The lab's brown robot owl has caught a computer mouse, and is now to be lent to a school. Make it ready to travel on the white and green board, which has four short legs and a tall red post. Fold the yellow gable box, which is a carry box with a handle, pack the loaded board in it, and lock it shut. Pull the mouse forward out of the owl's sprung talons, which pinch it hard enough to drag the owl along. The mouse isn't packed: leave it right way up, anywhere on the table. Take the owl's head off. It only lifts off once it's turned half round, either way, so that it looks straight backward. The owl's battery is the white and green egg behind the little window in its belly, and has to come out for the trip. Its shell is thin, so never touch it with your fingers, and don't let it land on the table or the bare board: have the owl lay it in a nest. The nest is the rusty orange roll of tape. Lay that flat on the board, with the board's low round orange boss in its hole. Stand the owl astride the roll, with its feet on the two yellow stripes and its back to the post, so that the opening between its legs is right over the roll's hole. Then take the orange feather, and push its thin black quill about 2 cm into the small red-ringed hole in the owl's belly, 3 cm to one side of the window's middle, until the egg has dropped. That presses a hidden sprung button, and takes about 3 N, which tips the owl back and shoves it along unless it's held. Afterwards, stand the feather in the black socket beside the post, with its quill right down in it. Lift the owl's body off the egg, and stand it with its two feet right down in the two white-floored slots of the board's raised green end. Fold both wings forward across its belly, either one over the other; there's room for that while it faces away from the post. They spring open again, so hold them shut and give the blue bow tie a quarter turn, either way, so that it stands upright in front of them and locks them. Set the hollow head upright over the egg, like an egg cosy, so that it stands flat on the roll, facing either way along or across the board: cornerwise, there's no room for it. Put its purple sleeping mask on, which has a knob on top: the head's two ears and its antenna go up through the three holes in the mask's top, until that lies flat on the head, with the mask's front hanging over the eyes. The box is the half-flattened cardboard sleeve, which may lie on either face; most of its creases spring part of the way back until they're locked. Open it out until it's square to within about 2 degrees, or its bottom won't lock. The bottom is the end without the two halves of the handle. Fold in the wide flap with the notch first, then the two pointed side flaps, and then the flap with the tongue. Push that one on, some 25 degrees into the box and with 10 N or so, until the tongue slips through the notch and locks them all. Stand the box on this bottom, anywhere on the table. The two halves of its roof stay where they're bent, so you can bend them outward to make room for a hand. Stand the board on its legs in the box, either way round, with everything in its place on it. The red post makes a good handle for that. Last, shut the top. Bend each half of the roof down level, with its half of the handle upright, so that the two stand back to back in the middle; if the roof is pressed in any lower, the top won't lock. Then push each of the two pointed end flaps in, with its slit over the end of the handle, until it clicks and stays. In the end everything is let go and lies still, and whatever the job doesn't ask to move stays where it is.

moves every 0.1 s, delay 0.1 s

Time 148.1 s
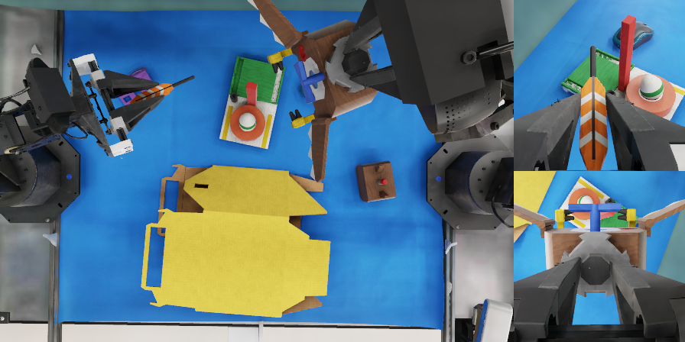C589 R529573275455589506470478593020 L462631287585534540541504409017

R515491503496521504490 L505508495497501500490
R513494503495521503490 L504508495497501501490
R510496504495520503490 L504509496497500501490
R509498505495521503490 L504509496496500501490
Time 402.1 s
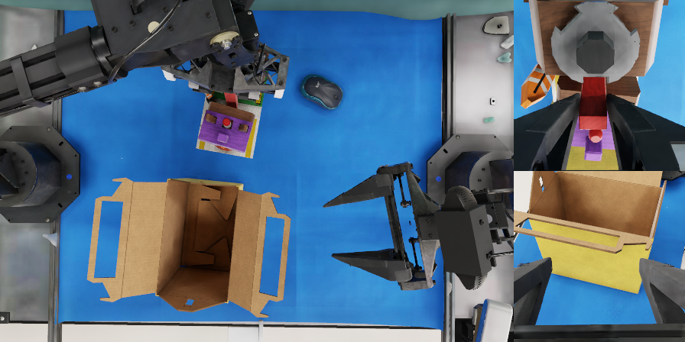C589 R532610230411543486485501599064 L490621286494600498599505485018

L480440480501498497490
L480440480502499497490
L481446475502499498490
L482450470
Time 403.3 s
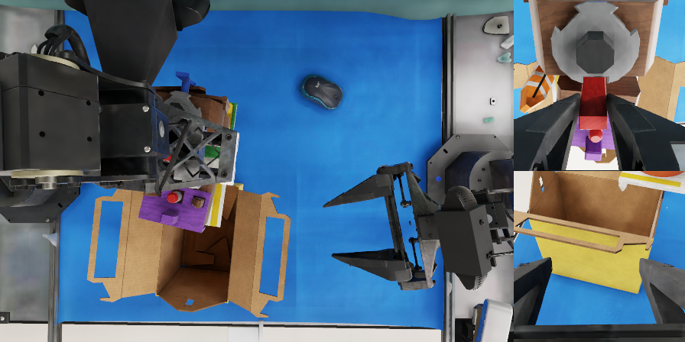C589 R532610230411543486485501599064 L478589257497600499599503488018

L499500471
L499500466
L499500464501499500490
L499500472
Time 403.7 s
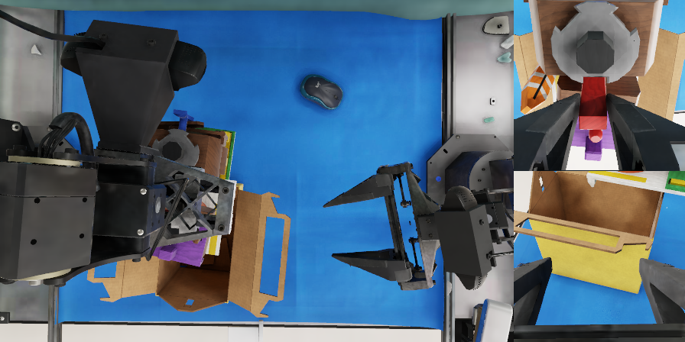C589 R532610230411543486485501599064 L477589247497600500599503489018

L499499470
L500501471
L501501472
L502501479
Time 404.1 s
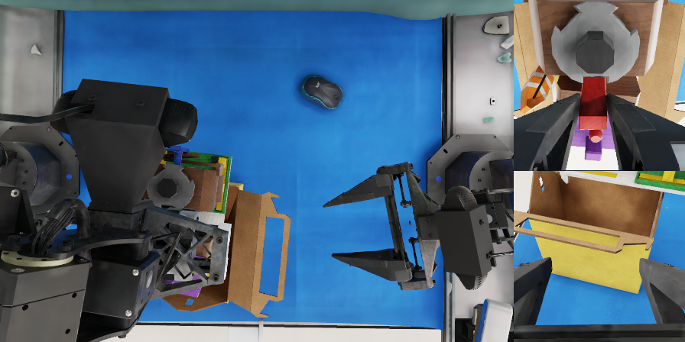C589 R532610230411543486485501599064 L476589237497600500599503490018

L503502482
L504503484
L504503484
L503503484
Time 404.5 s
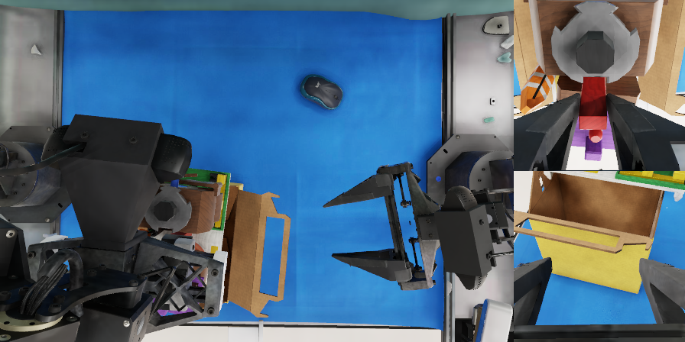C589 R532610230411543486485501599064 L475589232498600500599502490018

L503503485
L504503487
L504503488
L503503488
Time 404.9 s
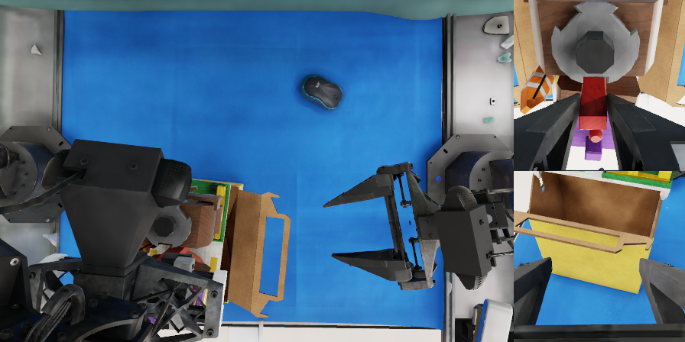C589 R532610230411543486485501599064 L475589228498600500599502489018

L503503490
L503503493
L504502495
L504503496
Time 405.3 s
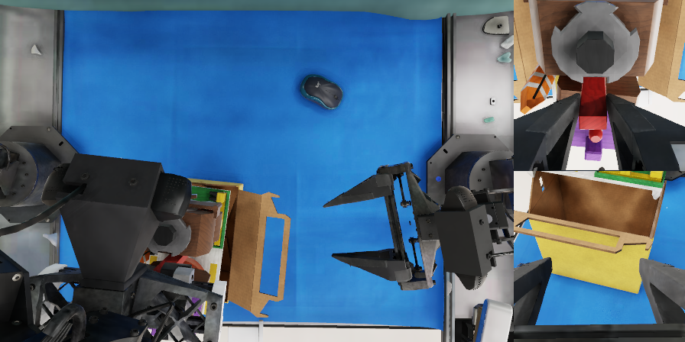C589 R532610230411543486485501599064 L475589226498600500599502489018

L504503496
L504503496
L503503496
L503503496
L503503496
L503503496
L503503496
L503502497
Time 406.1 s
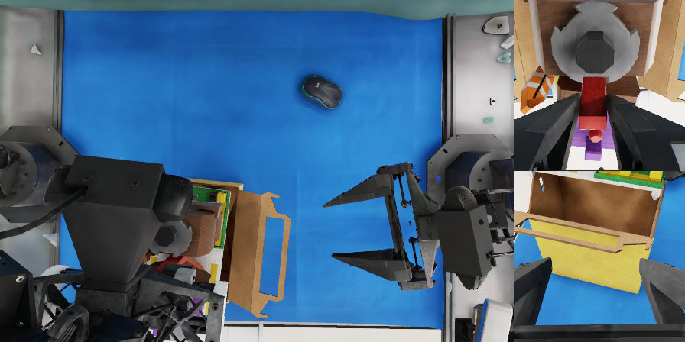C589 R532610230411543486485501599064 L476589226497600500599503489018

L502501498
hold
hold
hold
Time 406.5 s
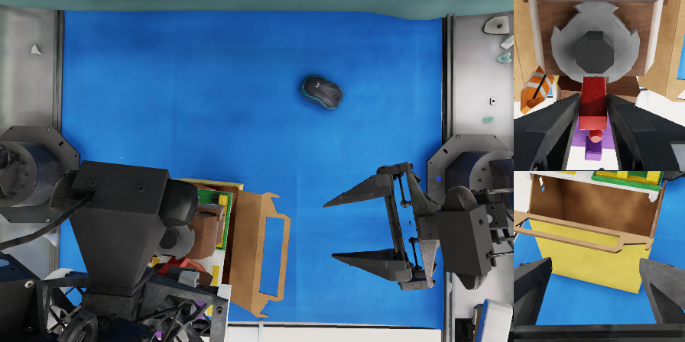C589 R532610230411543486485501599064 L476590225497600500599503489018

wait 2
L500503501
L501506501
L501509502
L500510503
L498512503
L497512503499500499490
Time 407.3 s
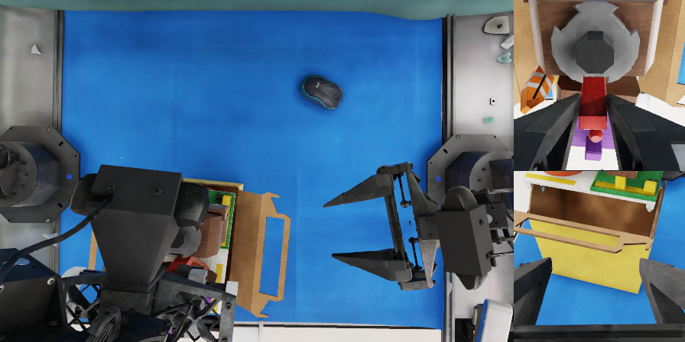C589 R532610230411543486485501599064 L477594225496600501599504489018

L496510503
L496508503
L496505503
L496501503
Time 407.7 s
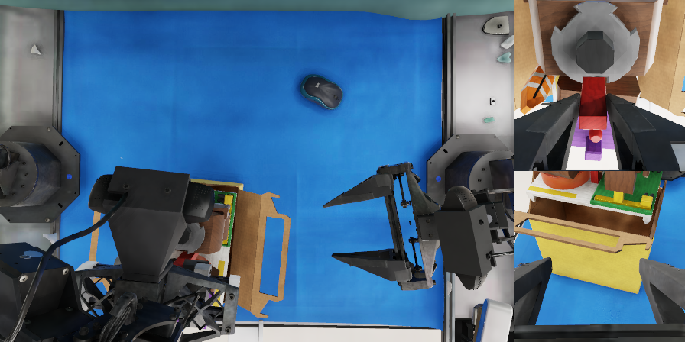C589 R532610230411543486485501599064 L477599225496600501599504489018

L495501503
L496503503
L496504503
L496503503
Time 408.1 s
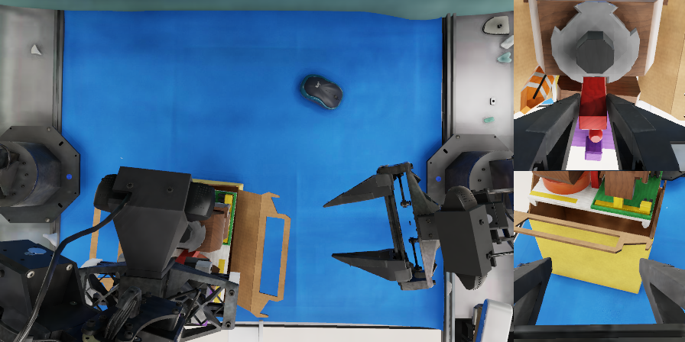C589 R532610230411543486485501599064 L477601225496600501599504489018

L496501503
L496498503
L496496503
L496496503
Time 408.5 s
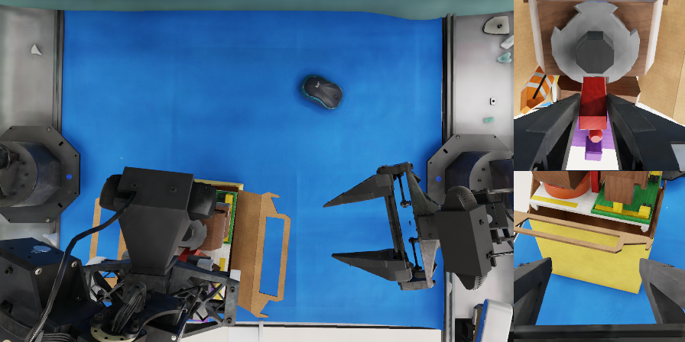C589 R532610230411543486485501599064 L477603225496600501599504489018

L496496503
L496495503
L496495503
L496495503
L496495503
L496495503
L496495503
L496495503
L496495503
L496495503
L496495503
L496496503
L497500503
L498505504
L499511504
L498513504
